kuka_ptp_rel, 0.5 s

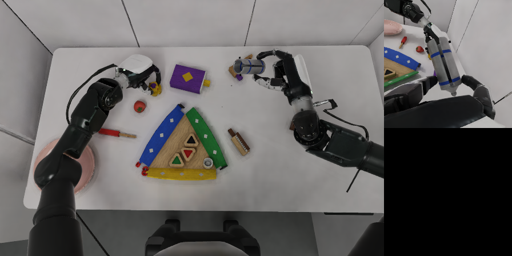R joints -47 -54 69 -16 53 14 -54, 526 -170 217, 36 84 -40, 92 -26 28, 40, tips -12 123 171, -10 186 169, -14 119 104, -35 126 109, -55 129 107. L joints -48 29 -44 36 27 -6 -25, 576 141 33, -13 -23 -96, 86 -51 0, 29, tips 3 124 174, 1 176 171, 10 120 106, 31 124 110, 49 127 105. Camera 150 -7 849, 32 2 -95, -2 -100 -3

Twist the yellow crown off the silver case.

R: PTP_REL {A1 -2.01, A2 -0.57, A3 3.55, A4 0.00, A5 1.38, A6 -2.21, A7 -1.48}
R: GRIP(0.0)
L: PTP_REL {A1 0.00, A2 -0.29, A3 -0.18, A4 0.83, A5 0.15, A6 -0.58, A7 0.84}
L: GRIP(53.9)
L: SET_thumb({thumb_x 0.4, thumb_y -6.9, thumb_z 1.5})
L: SET_index({index_x 0.8, index_y 9.3, index_z 1.4})
